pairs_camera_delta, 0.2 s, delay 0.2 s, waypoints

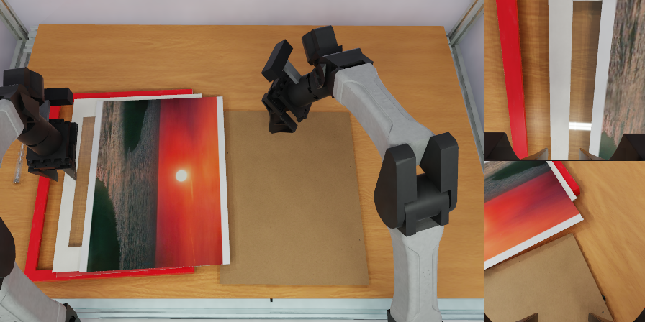R 83 -92 895, -66 20 73, 36 -76 54, 60. L -371 33 830, -1 32 95, 100 -6 3, 36. Camera 843, 2 -40 -92

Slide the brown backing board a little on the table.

R: position x=-2 y=-15 z=+15 rotation rx=+6.4 ry=-14.2 rz=-14.5 grip=+14 | L: position x=+1 y=+1 z=-1 rotation rx=+0.1 ry=+0.4 rz=+0.4 grip=+1
